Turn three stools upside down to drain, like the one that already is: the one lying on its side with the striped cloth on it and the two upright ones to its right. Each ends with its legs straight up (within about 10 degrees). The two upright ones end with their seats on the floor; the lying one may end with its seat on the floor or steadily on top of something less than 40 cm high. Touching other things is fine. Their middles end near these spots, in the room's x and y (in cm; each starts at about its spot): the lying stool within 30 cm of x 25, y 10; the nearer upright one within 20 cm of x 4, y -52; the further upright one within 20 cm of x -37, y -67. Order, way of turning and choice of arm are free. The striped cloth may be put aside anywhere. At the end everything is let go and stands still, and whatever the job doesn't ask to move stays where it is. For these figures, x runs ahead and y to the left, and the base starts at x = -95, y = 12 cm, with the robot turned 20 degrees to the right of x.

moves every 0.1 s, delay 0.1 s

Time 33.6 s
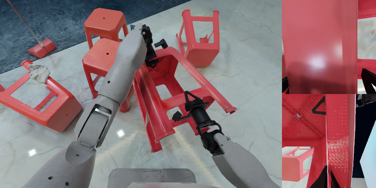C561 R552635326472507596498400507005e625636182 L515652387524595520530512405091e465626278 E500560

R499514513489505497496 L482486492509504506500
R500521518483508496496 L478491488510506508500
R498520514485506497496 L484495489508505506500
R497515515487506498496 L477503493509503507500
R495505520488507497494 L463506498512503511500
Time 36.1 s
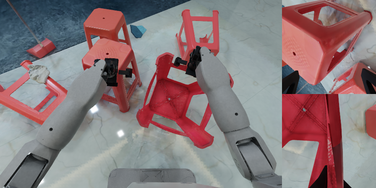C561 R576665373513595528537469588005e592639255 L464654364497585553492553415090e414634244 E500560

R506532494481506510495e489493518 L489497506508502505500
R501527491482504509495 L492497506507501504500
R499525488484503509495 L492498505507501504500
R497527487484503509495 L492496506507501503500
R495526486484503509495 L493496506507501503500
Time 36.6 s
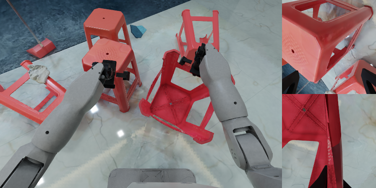C561 R584675377509599513548484586005e590635262 L461655363495584554489554416090e411633241 E500560

R493523484486501508495 L494496507507501503500
R491520484487501509495 L497496507507501503500
R490519484487501509495 L497496507506501503500
R488517483487500509495 L496495507506501503500
R486513482489499509495 L497495508507501503500
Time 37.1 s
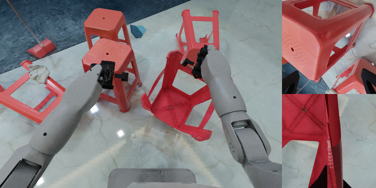C561 R589683378506600505553492584005e588633267 L459655362495583555488554417090e410633240 E500560

R485511482489500508495 L498495508507501503500
R485511481489500508495 L498496508506501503500
R486513481488500508495 L498496508506501502500
R486513481488500509495 L499498504504501501500
R486512482489500509495e504498504 L499499502
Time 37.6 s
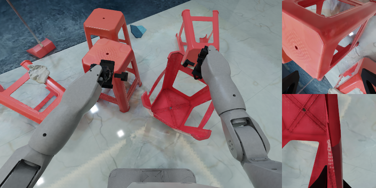C561 R590686378505600503555495583005e588632268 L459654363494581559487558419090e409633240 E500560

R484508482490499509495e505499502
R484505481490498508495 L499500502
R485505480489499507495
R485506480490499507495
R485506479490499507495
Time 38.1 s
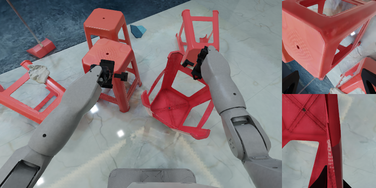C561 R589687379503600502555496583005e588631269 L459654364494580560486559420090e409633239 E500560

R485506479490498507495
R486505481491499507495
R489505486493499505495
R494504491496500503495
R498503495
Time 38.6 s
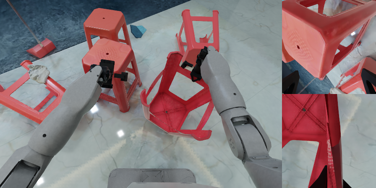C561 R586688375497600495555505584005e588631269 L459654364494580560486559420090e409633239 E500560

R499502497
R499501498
R499500498
hold
hold
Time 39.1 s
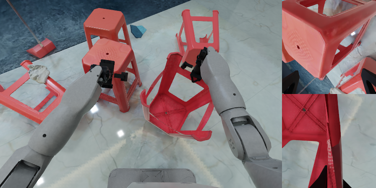C561 R586688374497600494555507584005e588631269 L459654364494580560486559420090e409633239 E500560

hold
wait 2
R500514500498500499495
R500527500496500498495
R501536501495500497495
R497534501495499497495
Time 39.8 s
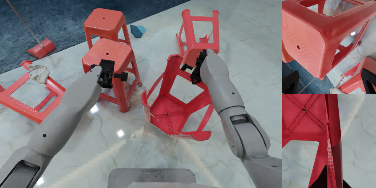C561 R588695373499600491556508583005e587630271 L459654364494580560486559420090e409633239 E500560

R493523501495499499495
R493516503496499500495
R496513504498499499495
R498512505499499498495
R499511503
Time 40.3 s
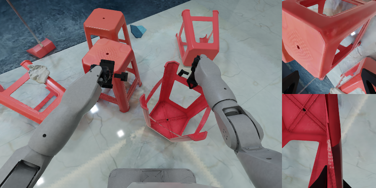C561 R587707374502599485556511582005e581625277 L459654364494580560486559420090e409633239 E500560

R498507501
R496505500498499500495
R497506501
R497506503498499500495
R498506503
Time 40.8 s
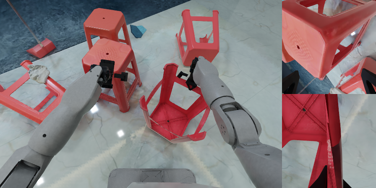C561 R587712373503598482556513582005e579623280 L459654364494580560486559420090e409633239 E500560

R498505502
R497504502
R498503501
R498501500
hold
